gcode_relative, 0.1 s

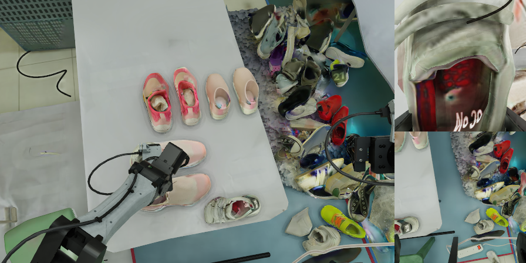R 276 -352 419, 47 0 -88, -1 -100 -1, 98. L 307 156 135, 27 22 -94, 8 -98 -20, 65. Camera 98 32 1052, 35 -3 -93, -7 -100 0

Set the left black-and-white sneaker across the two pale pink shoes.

T2 G91 G1 X2.5 Y-1.0 Z3.7 A0.1 B-0.6 C0.1 S54.4
